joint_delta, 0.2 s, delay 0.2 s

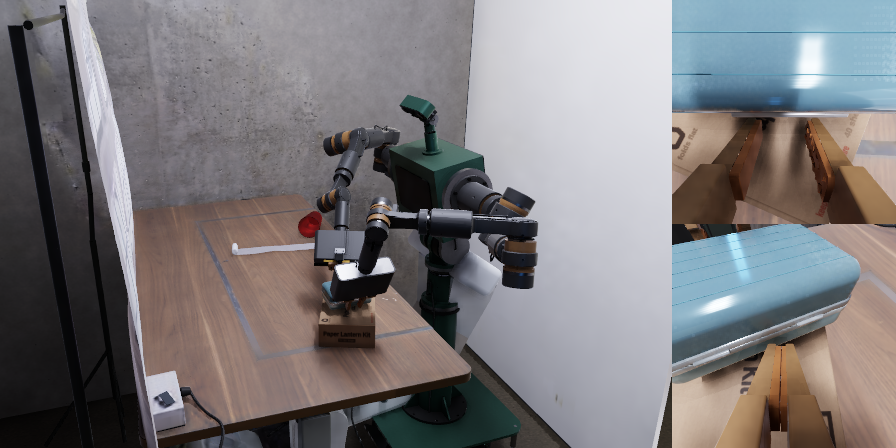R joints 20 130 116 33 13 19 -44, 456 311 104, 31 70 -65, 92 -39 1, 0. L joints -41 31 26 -95 -130 75 61, 455 419 94, -1 -48 -88, -100 0 1, 24. Camera 963 1675 803, -32 -88 -34, -94 34 0

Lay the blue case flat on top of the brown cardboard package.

R477504497500498482491501 L511488504491506488513499
